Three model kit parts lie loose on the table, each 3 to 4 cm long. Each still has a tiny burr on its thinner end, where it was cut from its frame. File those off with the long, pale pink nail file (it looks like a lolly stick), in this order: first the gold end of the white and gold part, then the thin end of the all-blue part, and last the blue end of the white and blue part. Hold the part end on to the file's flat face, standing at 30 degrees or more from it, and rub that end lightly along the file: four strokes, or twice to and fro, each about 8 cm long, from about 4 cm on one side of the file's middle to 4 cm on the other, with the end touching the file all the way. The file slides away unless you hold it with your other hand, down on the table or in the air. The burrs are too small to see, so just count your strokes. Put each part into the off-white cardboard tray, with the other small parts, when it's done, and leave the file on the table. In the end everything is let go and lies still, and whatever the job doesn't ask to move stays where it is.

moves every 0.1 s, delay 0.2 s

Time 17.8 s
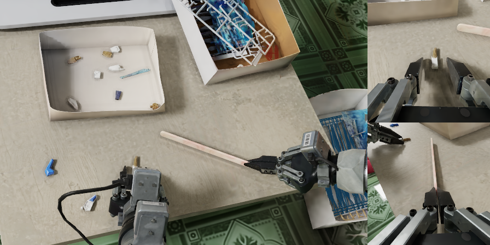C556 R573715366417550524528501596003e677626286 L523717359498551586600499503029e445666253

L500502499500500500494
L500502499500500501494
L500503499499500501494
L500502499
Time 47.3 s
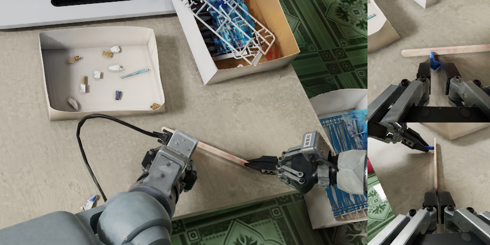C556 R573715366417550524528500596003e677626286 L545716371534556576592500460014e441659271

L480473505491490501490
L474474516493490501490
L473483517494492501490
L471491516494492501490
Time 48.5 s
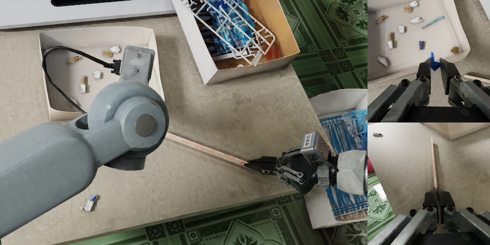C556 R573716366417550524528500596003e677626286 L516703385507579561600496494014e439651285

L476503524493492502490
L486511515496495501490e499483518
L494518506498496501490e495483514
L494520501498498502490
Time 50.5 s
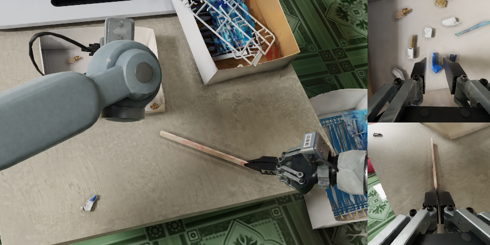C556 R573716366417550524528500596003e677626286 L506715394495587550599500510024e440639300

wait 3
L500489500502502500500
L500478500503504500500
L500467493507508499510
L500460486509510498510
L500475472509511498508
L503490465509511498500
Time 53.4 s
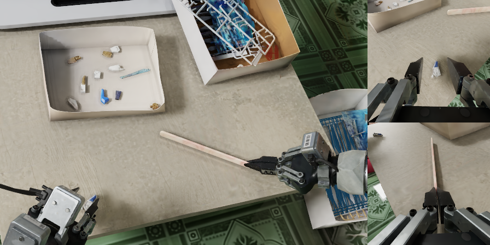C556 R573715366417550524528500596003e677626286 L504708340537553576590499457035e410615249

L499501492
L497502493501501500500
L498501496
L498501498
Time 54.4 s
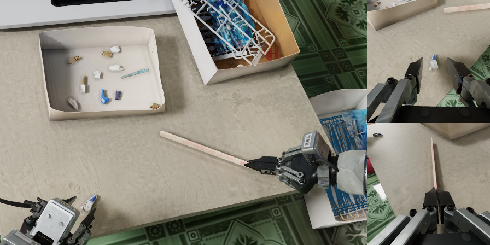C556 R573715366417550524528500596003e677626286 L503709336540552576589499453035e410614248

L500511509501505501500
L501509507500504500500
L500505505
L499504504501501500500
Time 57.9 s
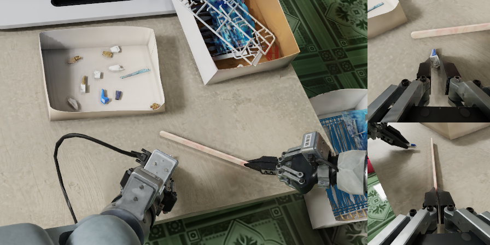C556 R573715366417550524528500596003e677626286 L538716362536556575590500457013e430647273

L506498513
L506497512
L504497509500498499490e506506501
L503497509e506506500
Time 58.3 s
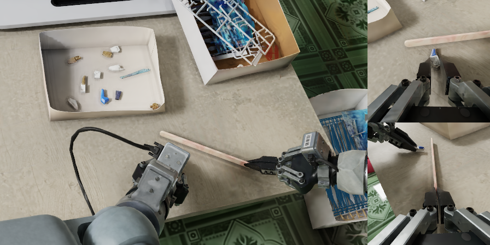C556 R573715366417550524528500596003e677626286 L542716365535556575591500458013e434650277

L504498508
L502498509
L503498509
L502496508
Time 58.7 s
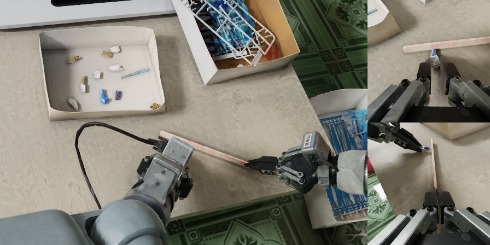C556 R573715366417550524528500596003e677626286 L543717368534556575591500459013e436652278

L501496506
L500496504
L500496504
L500496504
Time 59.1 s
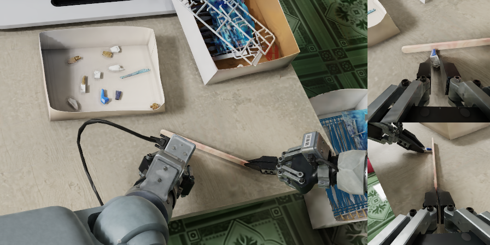C556 R573715366417550525528500596003e677626286 L544717369534557575591500459013e437653278

L500496504
L500496503
L500497502
L500498502
L500498501
hold
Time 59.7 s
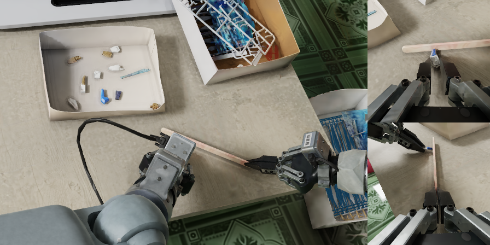C556 R573715366417550525528500596003e677626286 L544716370534556575591500459013e437653279

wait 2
L506500498
L512501497
L522502492
L526503489
L530503487
L529503487
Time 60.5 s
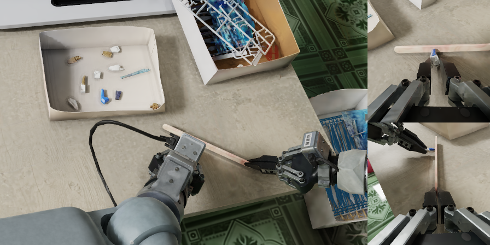C556 R573715366417550525528500596004e677626286 L549715369533555576592500460013e441655280

L530503487
L530503488
L524502490e519514497
L518502492e514511495
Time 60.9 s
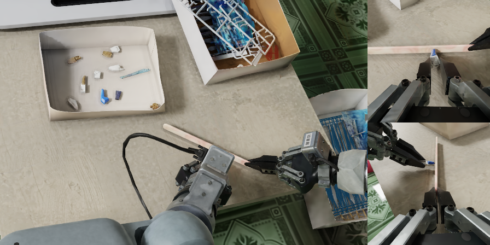C556 R574716366417550525529500596004e677626286 L560715365534555576592499460013e449661282

L504502497
L493502501
L480502506
L472501510
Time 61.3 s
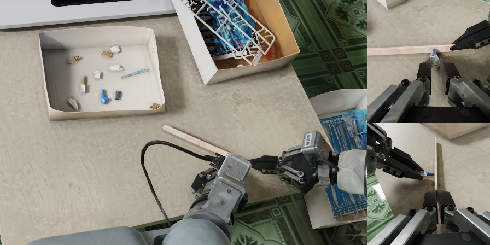C556 R574716366417550525528500596004e677626286 L565716363534556576591499459013e453664281

L469500511
L471500510
L471501510
L471501510
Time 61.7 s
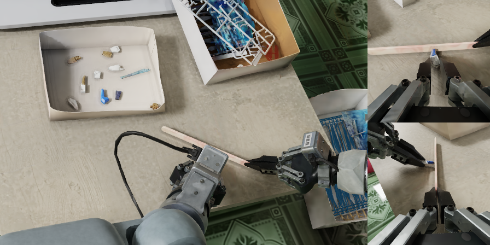C556 R573715366417550525528500596004e677626286 L555716366534556575591499459013e445659279

L476500507e486493490
L482500505e490496490
L497502499
L507502496
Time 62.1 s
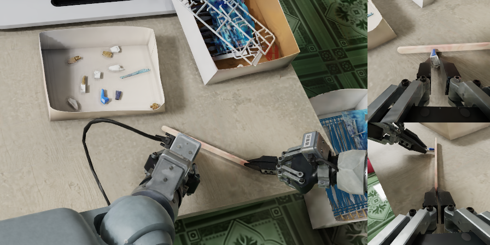C556 R573715366417550524528500596004e677626286 L545716370534555576591499459013e439655277

L521502491
L528502488
L531503487
L529503488
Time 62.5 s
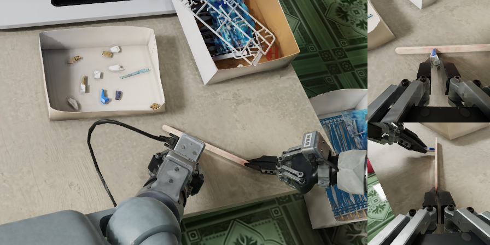C556 R573715366417550525528500596004e677626286 L549715369533555576592500460013e442657277

L529503488
L530503487
L524503489e519513496
L518503491e515511495
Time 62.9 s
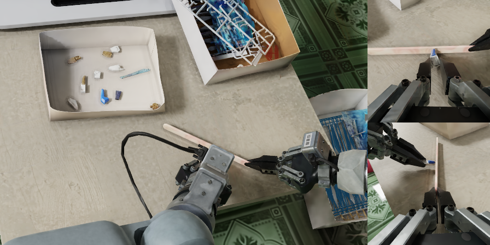C556 R574716366417550525528500596004e677626286 L560715366533555576592500460013e449663279

L504503497
L493502501
L480502506
L472501510
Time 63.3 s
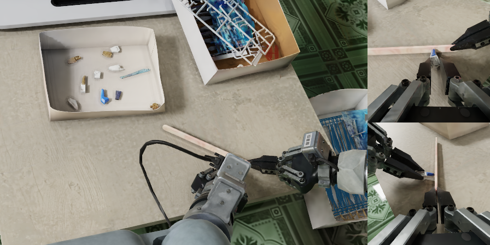C556 R573715366417550525528500596004e677626286 L565716363534556576591499459013e453665278

L469500511
L473500509
L482500506
L487500505
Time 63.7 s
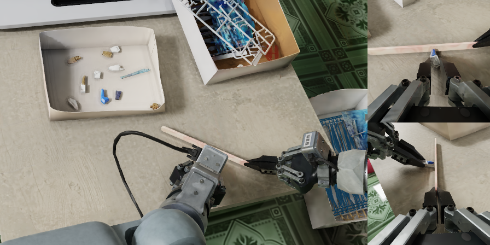C556 R573715366417550524528500596004e677626286 L555716366534556575591499459013e446662276

L488500504
L485501504e492496492
L488501503e493498493
L490502502
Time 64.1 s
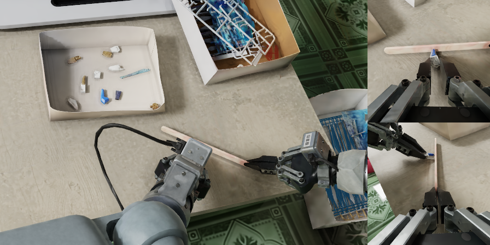C556 R573715366417550525528500596004e677626286 L550716369534556576591499459013e442659275

L492502501
L492501501
L492501502
L492501502
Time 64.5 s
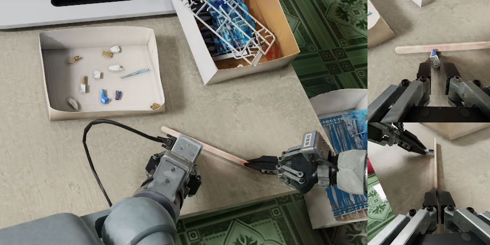C556 R573715366417550525528500596004e677626286 L546716370534556576591499459013e440658274

L495501501
L497501500
hold
L499501499
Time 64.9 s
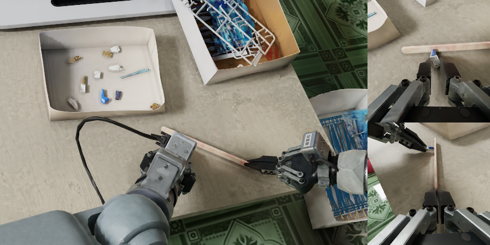C556 R573715366417550525528500596003e677626286 L544716370534556576591499459013e439657273

L499502499
L499502499
L499501499
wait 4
L499492493
L497484487499499501490
L491476495497496501490
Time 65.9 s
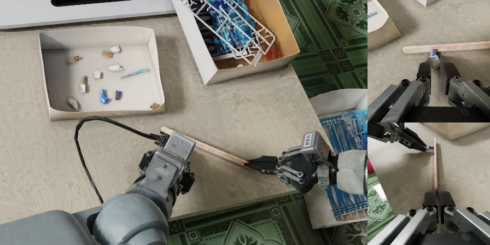C556 R573715366417550524528500596003e677626286 L543716370534556576591500459013e438656273

L487471506496494500490
L487473511498495500490
L487484519498496500490
L484495526497495501490
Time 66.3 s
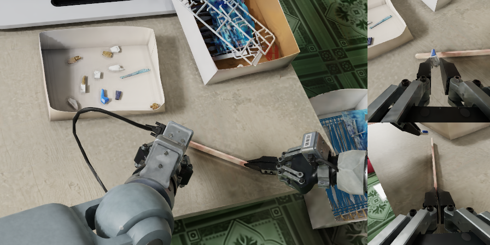C556 R573715366417550524528500596003e677626286 L539707369528560575594499465013e437655273

L480497535497494502490
R500500501498500501500 L483499535497495501490
R500500501495500501500 L484499537497495501490
R501500503494500501500 L485500536497494501490
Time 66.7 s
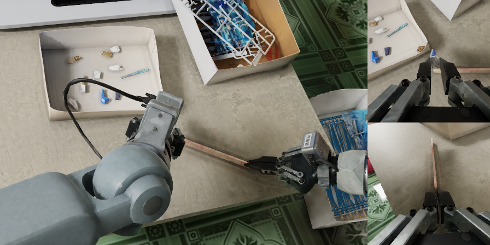C556 R573716365417550524528500596003e677626286 L533705379523564574596498472013e438654277

R501499502494500502500 L486499536497494501490e508492527
R501499502493501502500 L486501536496495502490e506488529
R501499502493500502500 L484499538497495502490
R500499503496500502500 L490500523498497501490
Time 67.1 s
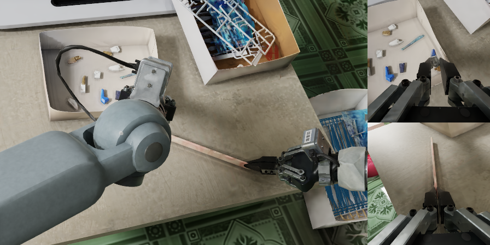C556 R573716365416550519528509596003e676627287 L527705393517568572598498479013e441653285

R501499504496501502500 L490501522498496501490
R500499502493500502500 L490502528497495501490e507486525
R500499503493500502500 L487499535497495501490e507481529
R501499503496500502500 L488499524499497502490
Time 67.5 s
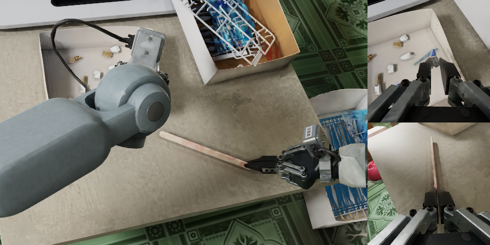C556 R573716365415550515527518594003e675628288 L523705404512571570599498484013e444650293

R501499502495500502500 L494510513498498501490
R500499502494501502500 L497519509497498501490
R500499503495501502500 L496519510498497501490e506492513
R500499501496500501500 L496515508e503490512
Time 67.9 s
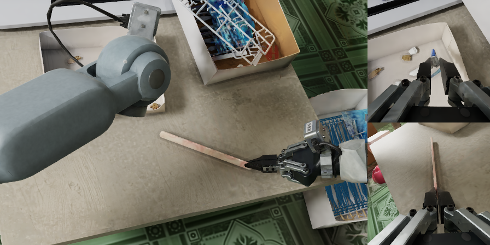C556 R573716366413549511527526593003e674630290 L519706412508573568599499489013e446646300

R500499502497500501500 L497509506499499501490
R500499502496500501500 L499509502
R500499501496500501500 L501508501
R500499501496500502500 L500510500e501495505
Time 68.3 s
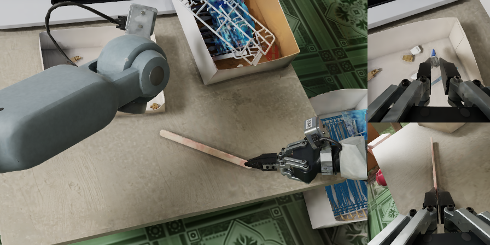C556 R573716366413548509527532591003e673631291 L518711415506574567600499492013e447644303

R500499501496500502500 L501510499e501494506
R500500501496500501500 L500509500
R500499501496500501500 L499507500499499501490
R500499501493500503500 L499505500499499501514
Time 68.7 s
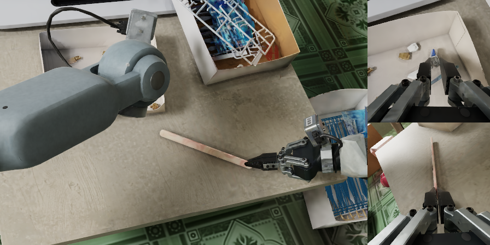C556 R573716366412547506526537589003e672632292 L518714415506574567600499492013e448643304

R500499502490500504500 L502502500500500500513
R501500503490501503500 L500502500500500500511
R501500503491501502500 L500502499e499494504
R501500501495500501514 L500502499e499494504
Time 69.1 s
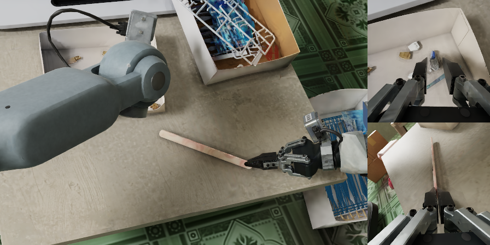C556 R573715366410544501524547585003e670634294 L518715415505574567600500493023e448642305

R500499502499500501509
R500499501500500501506
hold
hold
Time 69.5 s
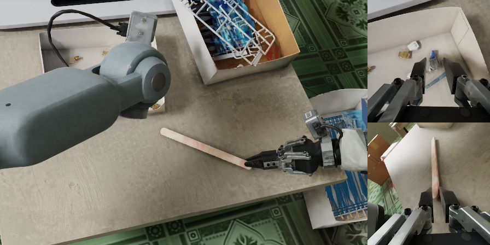C556 R574716366410543499524553582012e668635296 L518715415505574567600500493025e448641306

R499498500
hold
hold
hold
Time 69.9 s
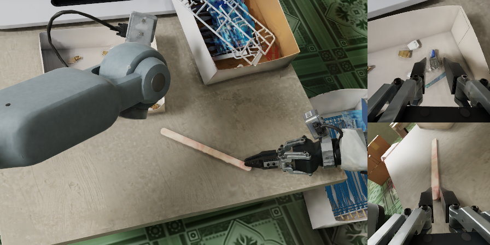C556 R574716366410543499524553582012e668635296 L518716415505574567600500493025e448641306

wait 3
R509499497 L500490500
R518499495 L500480500498500500500
R522496494 L502468499497501500500
R520491495 L503461498498501500500
R514489496 L503466498
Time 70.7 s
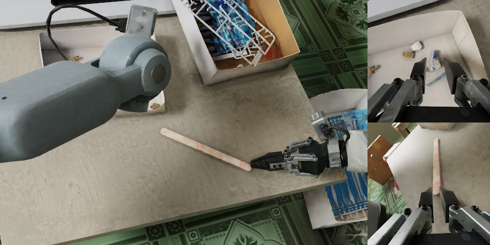C556 R577715365409542498523553582012e670633295 L517711415504576565600500493025e447639306

R512477497500500500540 L503464492498501500540e492479508
R512464496500500500540 L502460485495501500540e489473509
R511464498500500499540 L501460487497501501540
R506470498500500499540 L503470487498501501540
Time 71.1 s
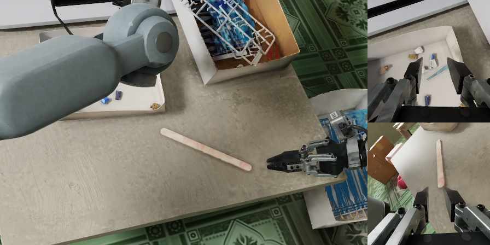C556 R583708363409542499524553581032e674628292 L517698412504579561600499493045e444633308

R501484498500500500540 L503486491499501500535
R501495500501500500535 L502493498501501500522e496490502
R500500500500500500520 L501499499500500500509e497492502
R501501500500500500508
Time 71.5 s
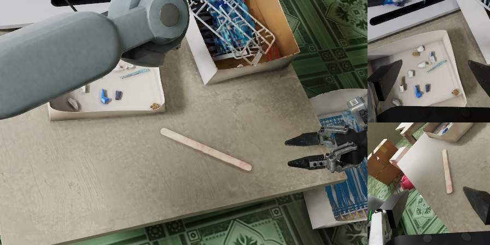C556 R585698363410543499524553581087e677621289 L517688408504581559600500493096e442628309

R501501500
hold
hold
hold
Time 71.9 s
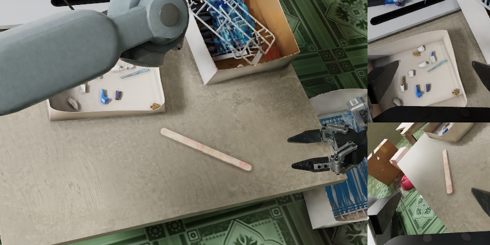C556 R585698363409542499524553582100e677621289 L517688408504581558600500493101e441626310

hold
hold
hold
hold
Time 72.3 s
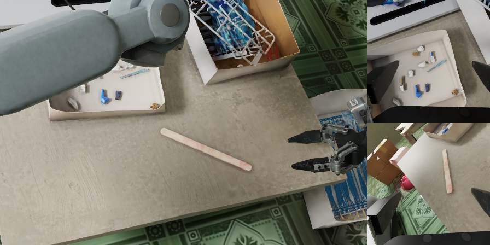C556 R586698363409543499524553581100e677621289 L517688408504581558600500493101e441626310

hold
hold
hold
hold
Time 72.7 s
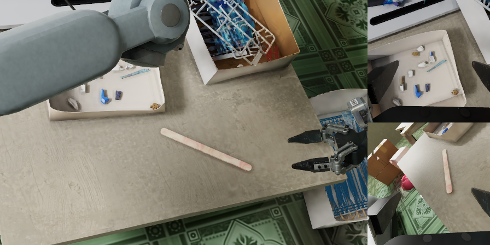C556 R586698363410543499524553582100e677621289 L517688408504581558600500493101e441626310

hold
hold
hold
hold
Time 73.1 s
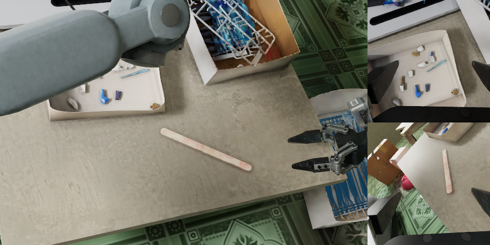C556 R586698363410543499524553582100e677621289 L517688408504581558600500493101e441626310

done
